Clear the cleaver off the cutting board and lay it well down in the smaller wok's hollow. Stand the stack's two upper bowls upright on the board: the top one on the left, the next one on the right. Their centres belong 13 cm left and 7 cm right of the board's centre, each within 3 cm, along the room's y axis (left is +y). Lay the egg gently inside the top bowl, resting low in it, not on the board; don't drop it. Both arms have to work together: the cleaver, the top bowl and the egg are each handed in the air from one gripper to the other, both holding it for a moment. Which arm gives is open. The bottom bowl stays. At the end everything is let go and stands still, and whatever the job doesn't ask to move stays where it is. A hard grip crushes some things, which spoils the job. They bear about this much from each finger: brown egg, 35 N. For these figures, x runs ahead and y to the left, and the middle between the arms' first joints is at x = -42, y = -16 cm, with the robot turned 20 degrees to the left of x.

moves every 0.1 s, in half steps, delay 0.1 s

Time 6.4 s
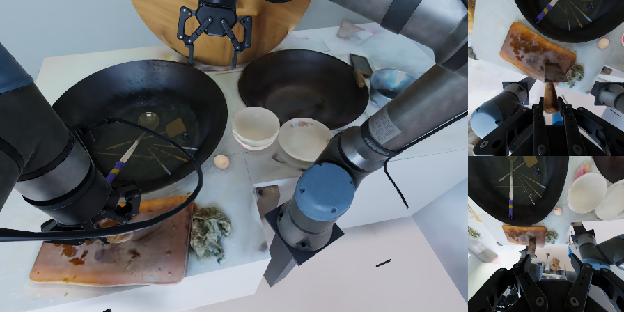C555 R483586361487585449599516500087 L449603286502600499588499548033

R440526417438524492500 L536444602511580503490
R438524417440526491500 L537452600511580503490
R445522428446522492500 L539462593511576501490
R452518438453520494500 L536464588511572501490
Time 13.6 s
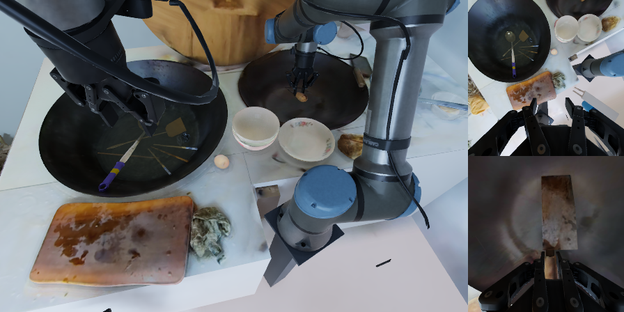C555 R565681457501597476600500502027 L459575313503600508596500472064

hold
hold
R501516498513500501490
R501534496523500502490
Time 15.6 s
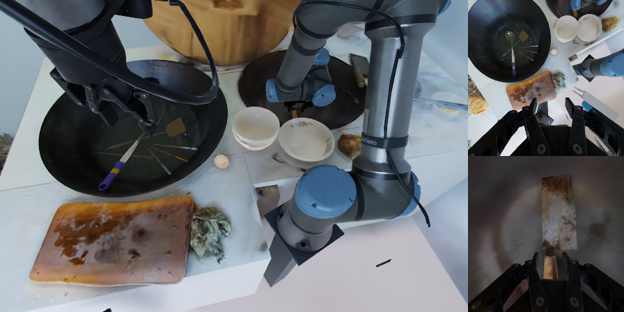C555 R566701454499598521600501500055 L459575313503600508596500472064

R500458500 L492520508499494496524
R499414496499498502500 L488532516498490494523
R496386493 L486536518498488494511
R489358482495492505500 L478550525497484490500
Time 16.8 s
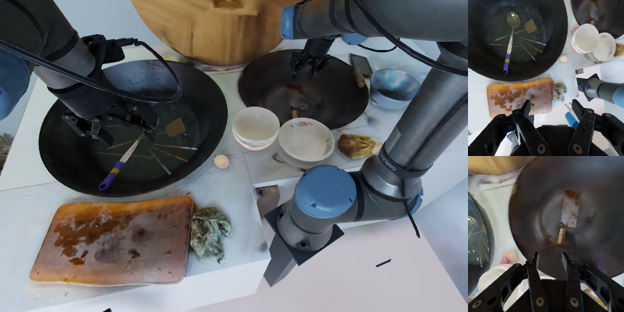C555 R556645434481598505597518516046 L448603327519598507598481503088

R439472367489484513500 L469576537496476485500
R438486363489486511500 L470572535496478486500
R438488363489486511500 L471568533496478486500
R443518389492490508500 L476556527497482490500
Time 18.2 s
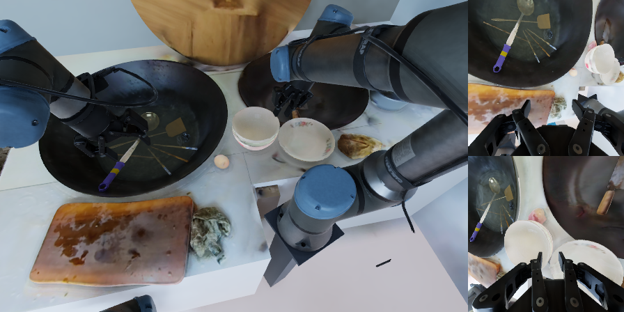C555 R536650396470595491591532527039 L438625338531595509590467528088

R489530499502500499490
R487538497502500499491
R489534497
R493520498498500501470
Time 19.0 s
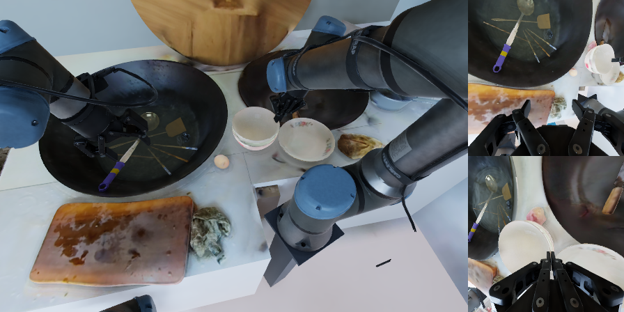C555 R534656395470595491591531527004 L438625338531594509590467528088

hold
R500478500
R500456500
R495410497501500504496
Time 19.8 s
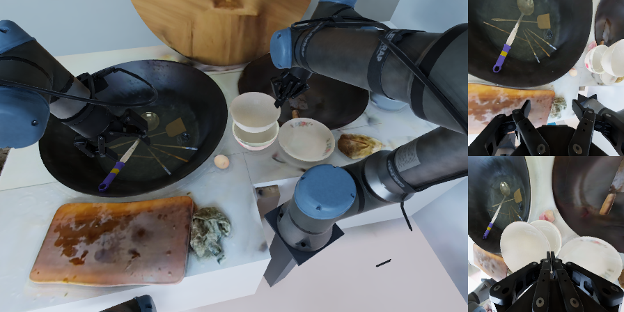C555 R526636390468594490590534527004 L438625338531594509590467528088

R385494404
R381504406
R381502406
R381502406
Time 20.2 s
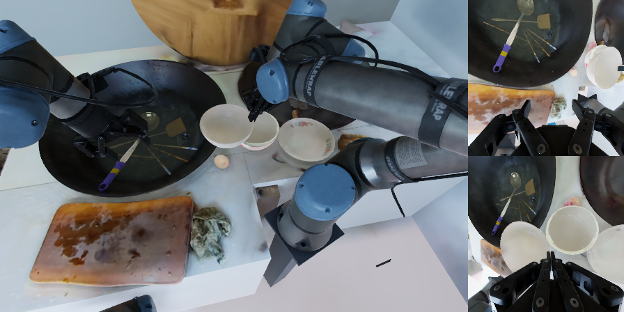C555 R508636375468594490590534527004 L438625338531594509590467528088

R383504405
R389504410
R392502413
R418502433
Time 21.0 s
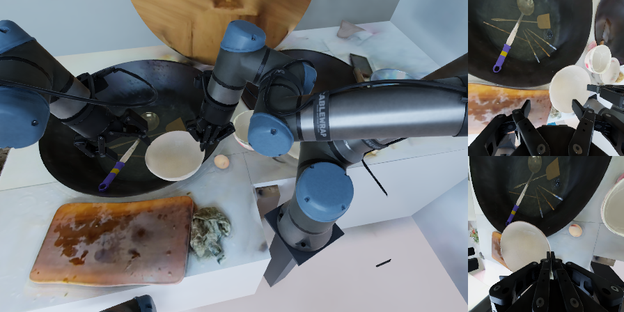C555 R477637350468594490590534527004 L438625338531594509590467528088

hold
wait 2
L507518502500500500460
L512536505499500498460
L519554507498500499460
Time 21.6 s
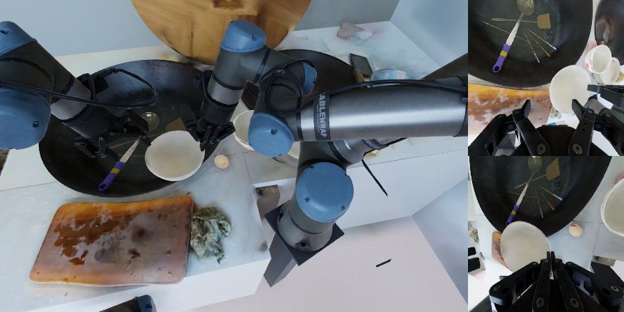C555 R477637350467594490590534527004 L439628338531594509590467528072

L520558507498500499460
L519550503500502500474
L513540503500500500483
L507520502500500500464
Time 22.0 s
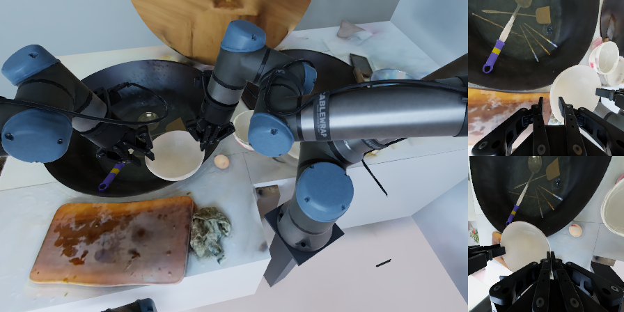C555 R477637350467594490590534527004 L442637339532594509590467527031

L505510503500500500469
L502502499500500500470
L502502499500500500485
hold
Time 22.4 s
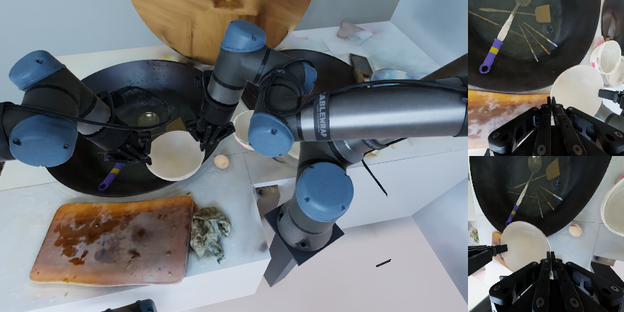C555 R477637350467594490590534527004 L442638340532594509590467528003

hold
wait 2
R498500501500500500532
R498500501500500500532
R502490501500500500532
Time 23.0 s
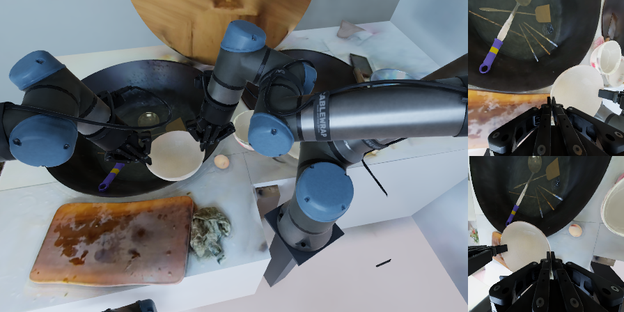C555 R477637350467594490590534527010 L443638339532594509590467528003

R507480502500500500519
R514458505500500500507 L480500489
R518446506 L462502475
R526466518504486493540 L426508447
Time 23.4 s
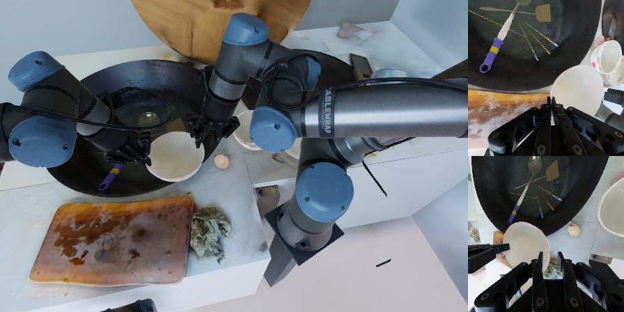C555 R479632350468594490590534527036 L441639338532594509590467528003

R531500529510470485540 L407510430
R526544536515458479540 L384512415
R520566536515456477537 L382512414
R516584537515454477524 L377514411
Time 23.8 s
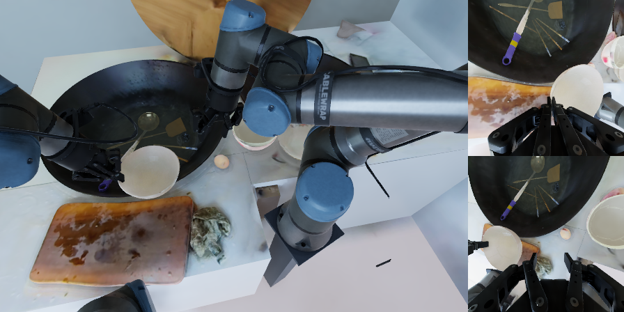C555 R484635356480598492585522548075 L421641324532594509590467528003

R518586537514454475512 L377514411
R518586535515456479500 L377514411
R517588531513460480500 L377514411502500499497
R512588522510470485500 L376514409
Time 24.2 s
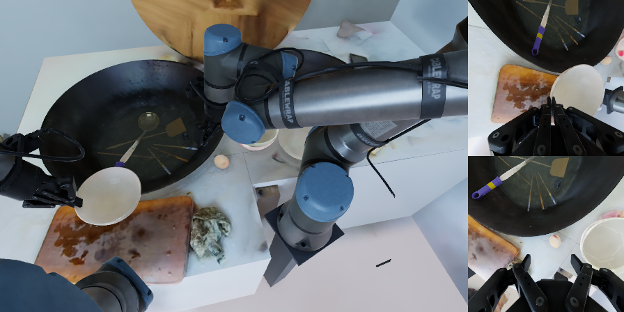C555 R487648362493600496572507569087 L401643310532594509590467528003

R509586516507480488500 L376516409
R504576507503490495500 L386528417
R503570503 L394542423
R502550499 L424546448
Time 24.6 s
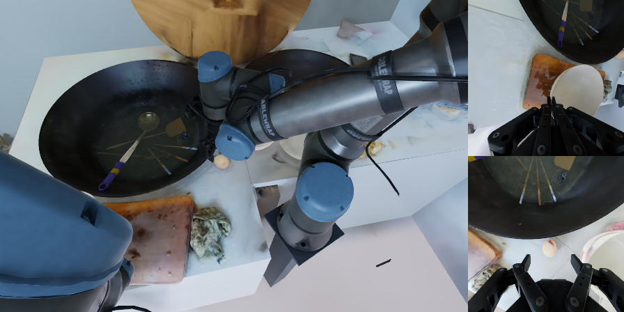C555 R488663364500600500563500578087 L380647294532594509590466528003

R502538499 L447542465
R500516500 L480524487
R500508500 L490510492
hold
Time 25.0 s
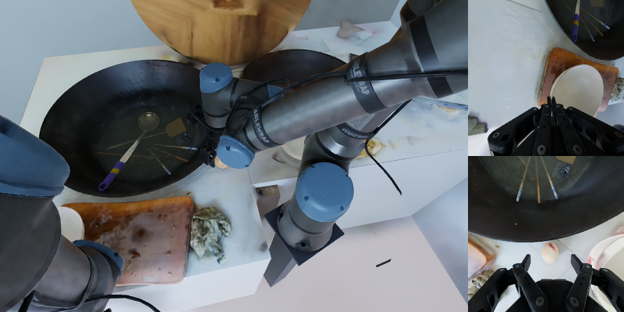C555 R488669364500600500563500578087 L371654288532594510590466528003

hold
R500502500500498500471 L500512500
R500506500499496498471 L499524498
R500518500499496498472 L501528498
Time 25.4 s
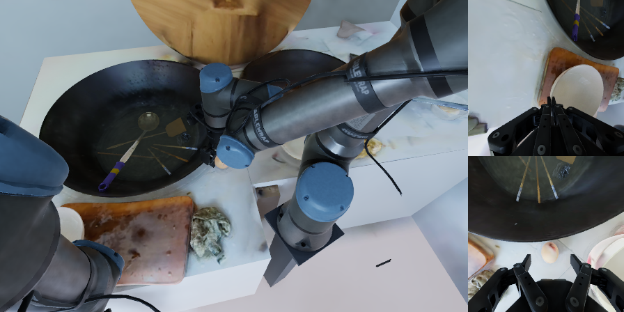C555 R488669364500600500562500578077 L371655288532594509590466528003

R500526500500498500489 L500524500
R500530500 L500514500501500502533
R502528499 L500508500501500502533
R502518499499500498485 L502500499501500502533
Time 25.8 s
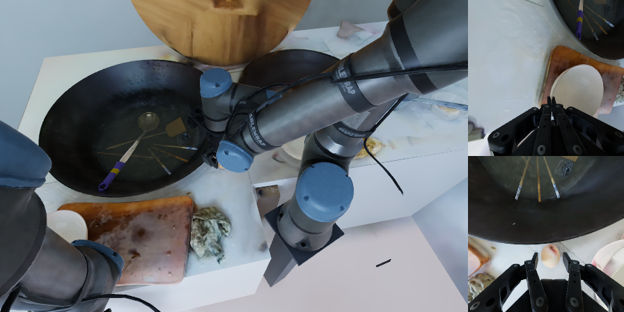C555 R488674364500600500561500579058 L371659288532594510590467527015

R502508499499500498485 L500500500500500500521
R500502500500500500487 L500500500500500500508
hold
hold
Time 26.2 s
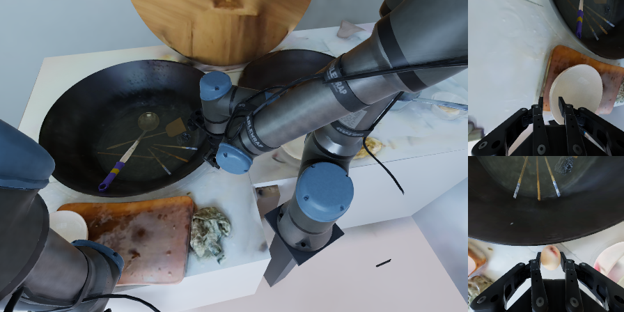C555 R488675364500600500561500579043 L371659288532594510590467527036

hold
hold
R502490499 L493480498
R502478499 L487462497
R500454500 L478420496502502499500
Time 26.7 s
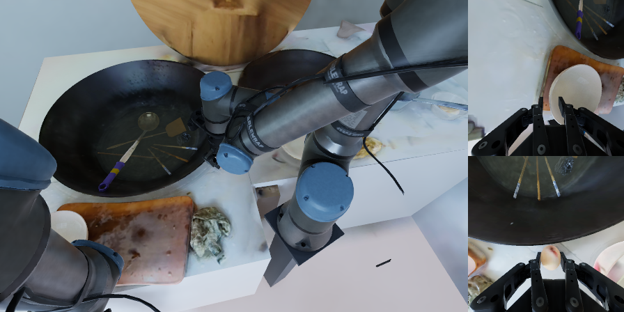C555 R488674364500600500561500579044 L370656287532594510590467527036

R496438501 L474394497504504499500
R486418495497502505500 L517400526518522499540
R479410491492504510500 L567428557531538500540
R457420478481512524500 L611464582541550499540
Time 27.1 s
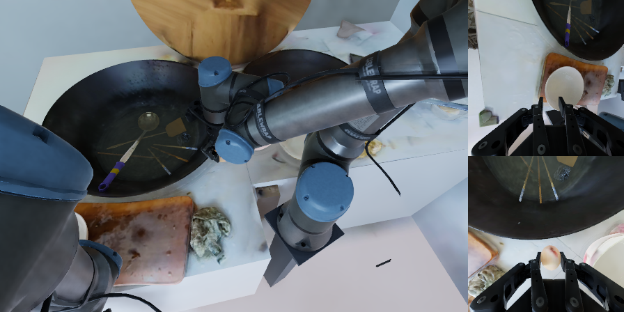C555 R487661363498600498562503578044 L373639292534593515593464513049

R443438472474518534500 L618480584541548497539
R431458467467522540500 L622494585542550495526
R431464467467522540500 L622492585543550497514
R431472467467520540500 L622492585543550497500
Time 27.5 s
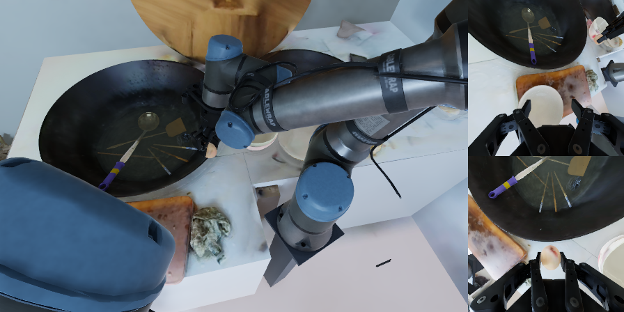C555 R477652359478596483567527569044 L391636305541588526591464479087

R432472464469520539500 L622490585541548497500
R433472466469520539500 L622492583541550497500
R435472466469522539500 L622492583543550497500
R435472466469522537500 L622492583543550497500
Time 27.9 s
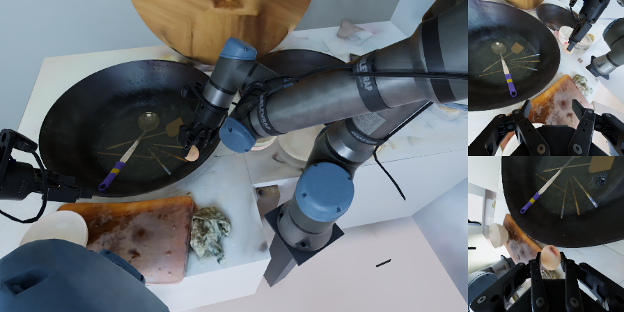C555 R465647352452583470564556552044 L413635320551579534578473444088

R437472465469520537500 L624492583543548497500
R445476471471518533500 L616492578539546498500
R454480475476514527500 L608494572537544498500
R469486484484510519500 L581496555527534499500
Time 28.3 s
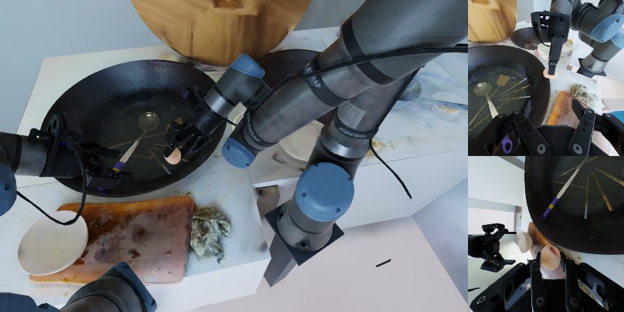C555 R454642347432563463554578532044 L435633335563569536557490418088

R475490486487508514500 L560496540520524499500
R488496493494504508500 L528498519510512499500
R495498495 L513498509504504499500
hold
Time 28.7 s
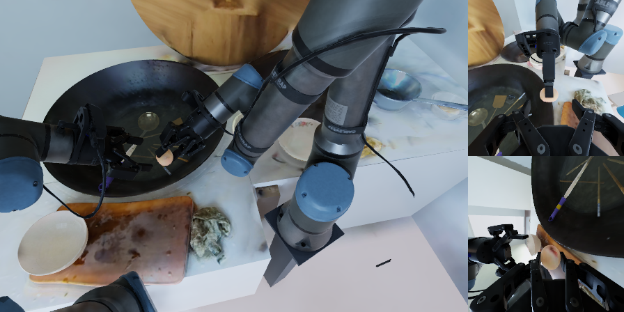C555 R450641345425555462549584524044 L445632342569564534545500411088

hold
hold
hold
L510514508500502500480
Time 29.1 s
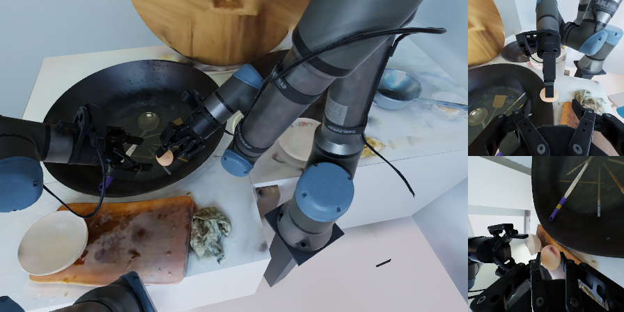C555 R450641345425555462549584524044 L445632342568564534545499411088

L520528513500502500480
L534540518500500500480
L538542519500498500495
L535536515
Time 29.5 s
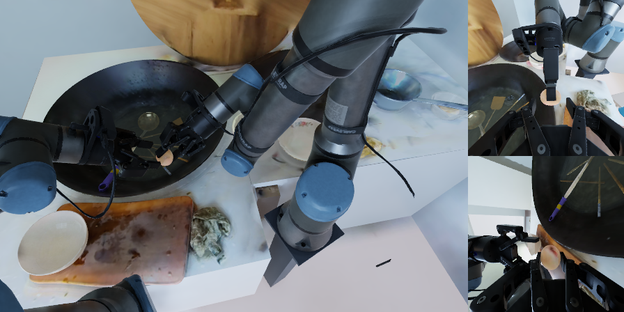C555 R450641344425555462549584524044 L449637344568564534545500411067

L528528513
L516514506499500498486
L509508502499500498486
L501502498499500498486
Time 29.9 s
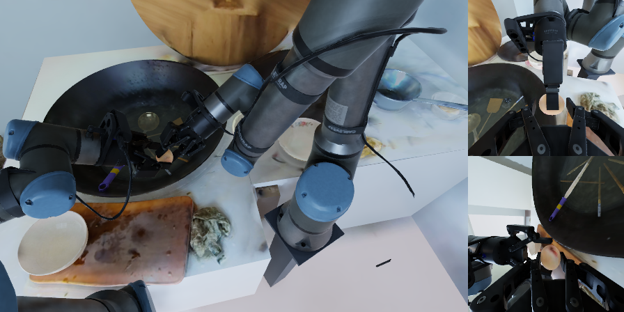C555 R450641345425555462549584524044 L453641347568564535545500411061

hold
hold
hold
hold
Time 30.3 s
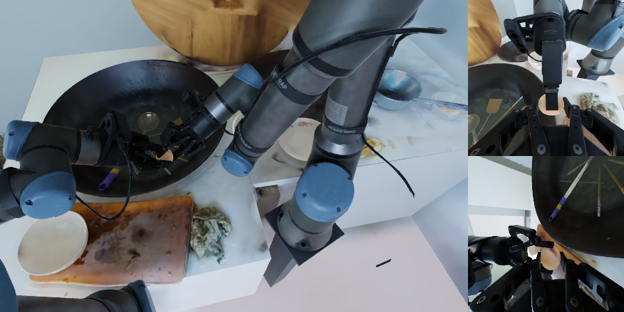C555 R450641345425555462549584524044 L453641347569564535545500411054

hold
R500498500500500500519
R500498500500500500519
R515488508500500500517
R532480518500500500505
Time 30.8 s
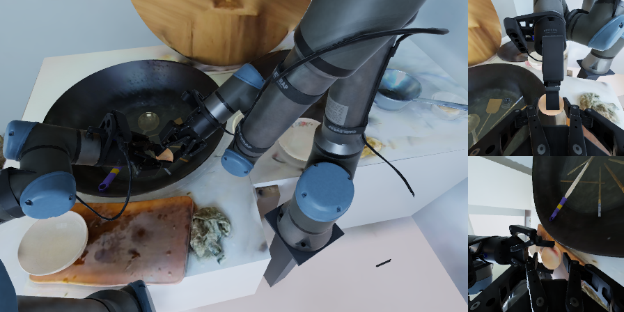C555 R450640344425554462549584524060 L453641347569564535545500411054

R569466540501502496500
R595464551504504491500
R620476567507506481477 L484500486495498505500
R625494574512506476477 L466500472493496512500
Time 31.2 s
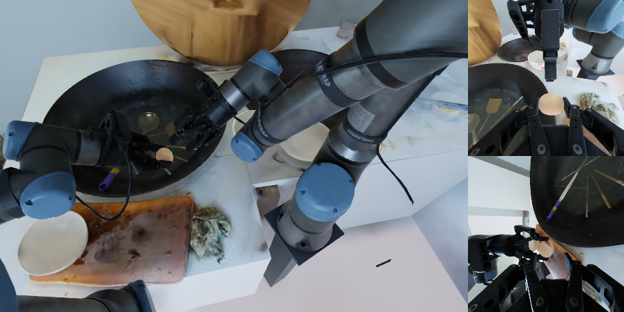C555 R466635353428559464554581525061 L453642346568564534545499411054

R630508581513508472479 L434496445485492523500
R630508581513508472495 L412496428481490530500
R631508581511508472500 L394492413476488535500
R631508579513508470500 L387492410477488537500
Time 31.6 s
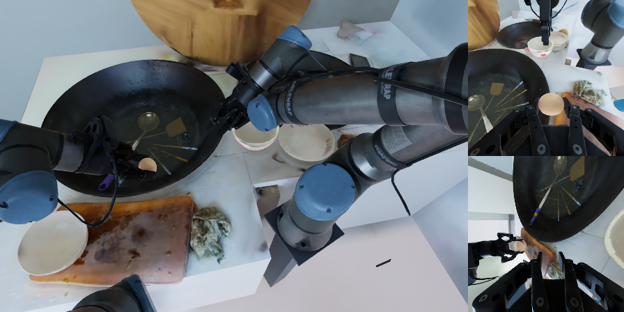C555 R486636365437572471567569527039 L441641336557576530550497413054

R631508579513508470500 L384490407475486538500
R631508579513508470500 L383492405475486538500
R633508580511508472500 L383490405475486538500
R633510578511508470500 L383490405477486537500
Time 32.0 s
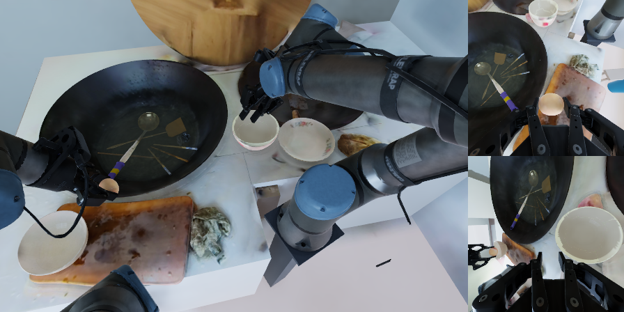C555 R510637379450584480580553529039 L420640319535591521557497418054

R631512579511508470500 L383496405477486537500
R628516575513508470500 L383502405477486537500
R588548557509506479500 L399532417481490528500
R549578536506504484500 L413556430487494520500
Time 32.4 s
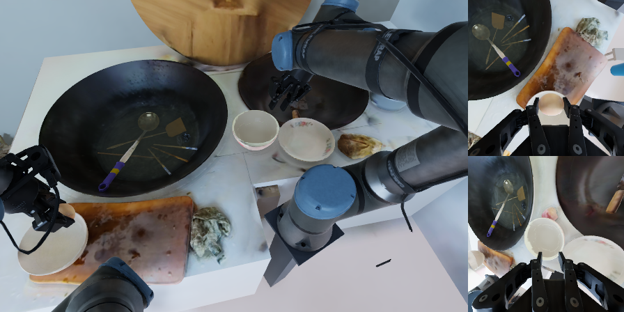C555 R533640393466593489589536528039 L399640301511599508565499424054

R507584512502502493500 L444564455494498508500
R496566501 L464552472
R493534496 L485526492
R497516497 L493512498
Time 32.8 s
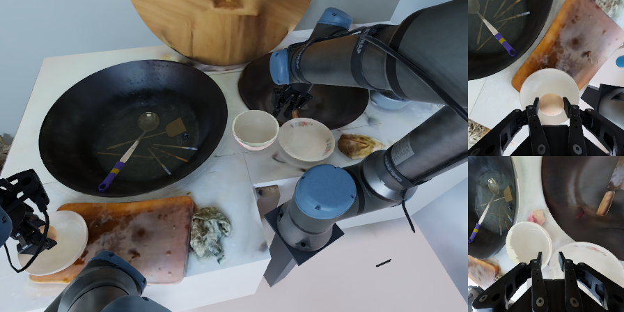C555 R535653396470595491591531527039 L389650293505600504566499425054

hold
hold
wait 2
R498514499499500498490 L499514502
R493528496499500498490 L499530502
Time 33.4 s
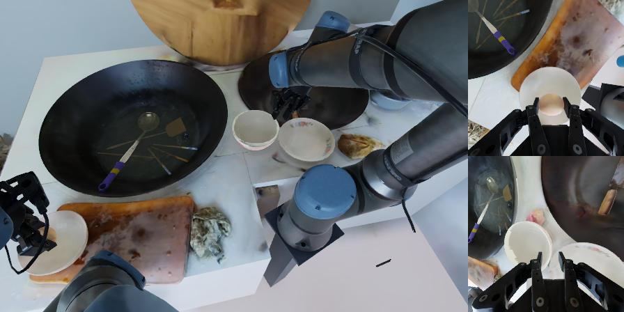C555 R535654396470595491591531527039 L388651293505600504566500425054

R491536496500500500491 L501552502
R491532496 L500562500
R493518498498500501470 L500560500
R498508499498500499470 L500550500
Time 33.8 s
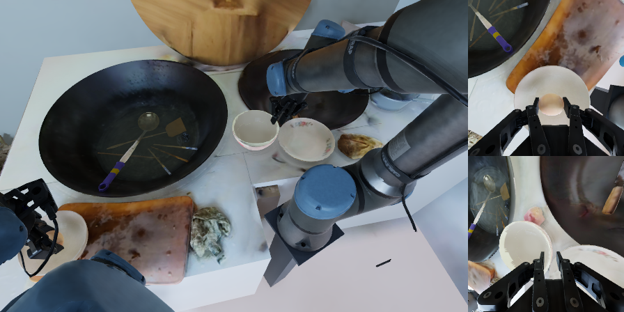C555 R534660395470595491591531527028 L388661293505600504566500425054

R500500500500500500472 L500532500
R501500502500500500488 L500522500
L500510500502500499511
L500504500500500500511
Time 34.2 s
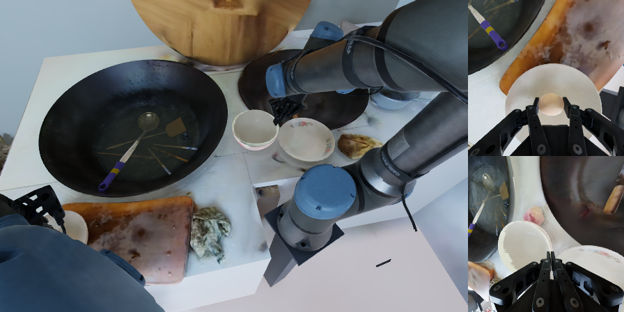C555 R533660395470595491591531527004 L388666293505600504566500425054

L500500500500500500511
hold
hold
hold
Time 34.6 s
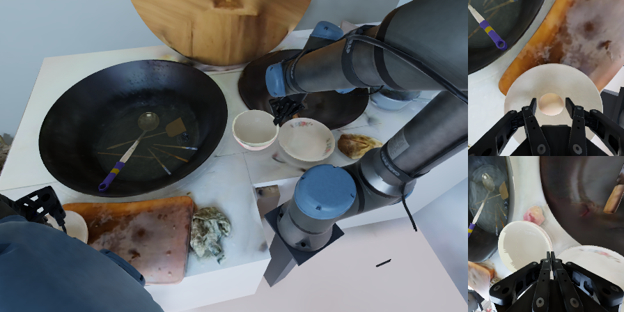C555 R534660395470595491591531527004 L388666293505600504566500425065

R500480500 L500482500
R500462500 L498464499
R498418499501500504496 L495428497
R496392499500500506496 L493404496
R465398468500496506496 L481380497
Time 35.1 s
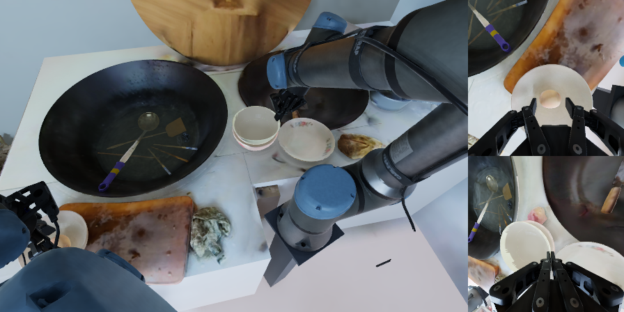C555 R534651395470595490591532527004 L388658293506600504566499425065

R436428439499492504496 L468376498
R407470409501486502496 L451388501500500500523
R402490404501486502496 L443402503500500500523
R398506397500486500496 L451432503500500500523
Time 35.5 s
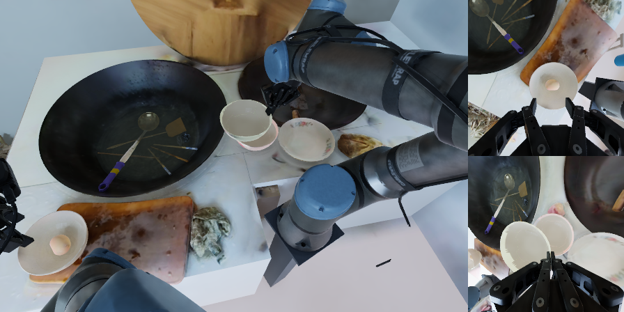C555 R520639381468594488588534533003 L380635293505600504566500425077

R398504399500488500496 L464452504500500500510
R398504399500486500496 L484480502
R399504401500486500496 L492492500
R398504399500486500496
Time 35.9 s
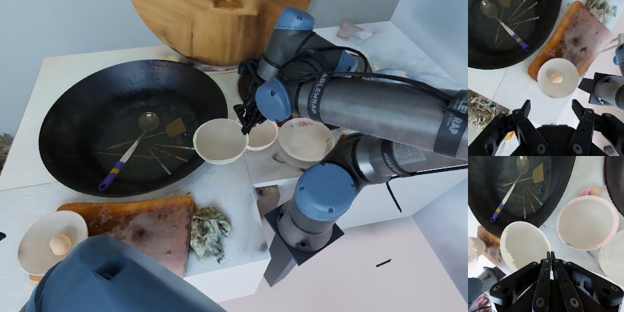C555 R503640365469594485585534539003 L376629293505600504566500425088

R398506399500488500496
R398506399501486502496
R398506399501486502496
R398504399500486500496
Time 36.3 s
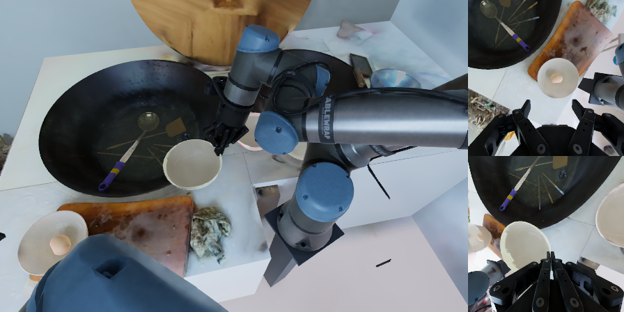C555 R485641347470594483582534546003 L375629293505600504566500425088

R400506398500488500496
R401510400500488500496
R398514399501488502496
R407532409500490500496
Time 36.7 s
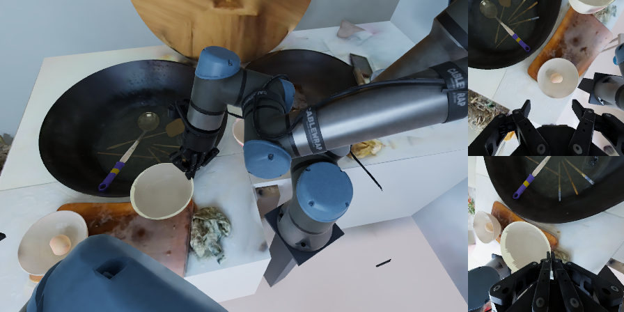C555 R467643329472594481578534553003 L375629293505600504566500425088

R420548418500494500496
R446550444
R465542462
R486522485
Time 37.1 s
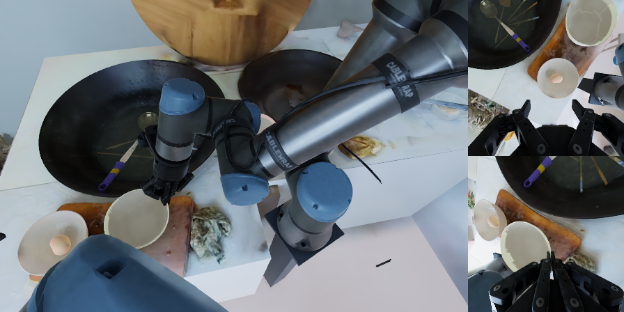C555 R454650315473594480576534556003 L375629293505600504566500425088

R494510493
hold
hold
R499512498
R499524498
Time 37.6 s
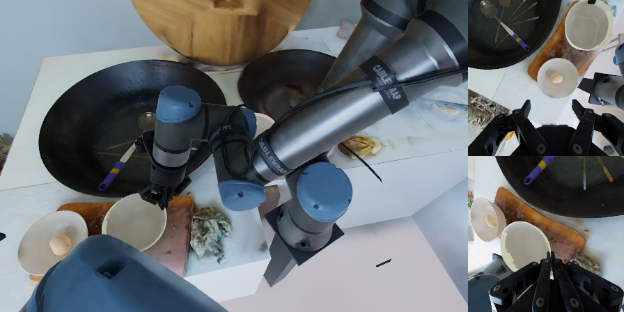C555 R452652314473594480576534556003 L376629293505600504566500425088

R502530499
R500524500
R500514500500500500532
R500506500500500500532
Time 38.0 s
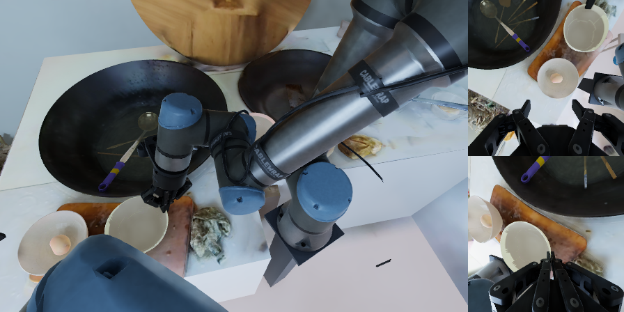C555 R452657314473594480576534556004 L376629293505600504566500425088

R500500500500500500531
R502502499500500500519
R502502499500500500507
R500502500
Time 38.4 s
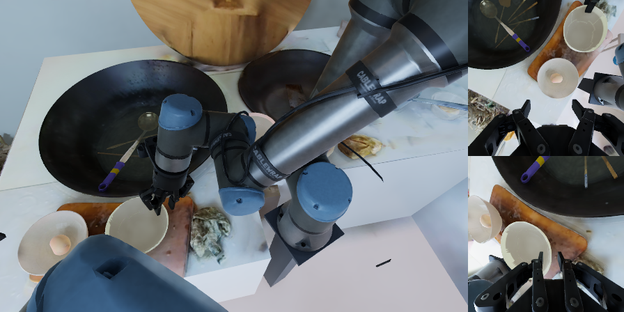C555 R452657314472594480576534556035 L376629293505600504566500425088

R500500500
R503486503500500500540
R508470508500500500540
R516438514500500500540
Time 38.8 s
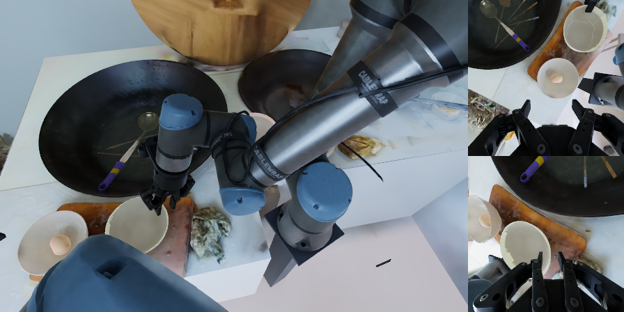C555 R453655315473594480576534556050 L376629293505600504566500425088

R523420517500500500537
R526406518499500502524
R526408520499500502512
R519428516
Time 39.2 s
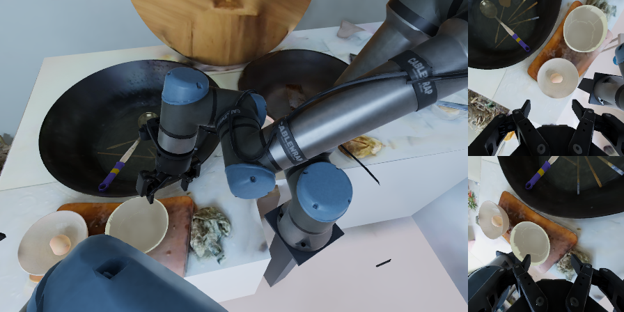C555 R457642317472594479576534556087 L376629293505600504566500425088

R513448511
R505478505
R502488501
hold
